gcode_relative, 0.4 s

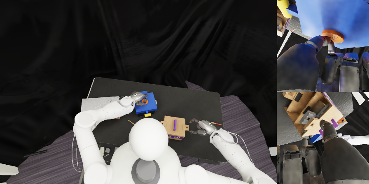R 322 -344 163, 8 59 -80, -99 14 0, 55, tips -47 -66 205, -45 -133 203, -23 -72 106, -6 -78 95, 15 -80 89. L 534 -16 135, 7 -48 -88, 97 -18 17, 0, tips -37 96 191, -37 102 192, -18 76 104, 0 81 93, 21 83 87. Camera 10 32 1243, 48 1 -88, 2 -100 0

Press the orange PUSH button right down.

T1 G91 G1 X0.0 Y0.0 Z0.0 A0.0 B0.0 C0.0 S57.3
T2 G91 G1 X0.6 Y-0.2 Z-4.6 A0.1 B0.0 C-0.1 S0.0
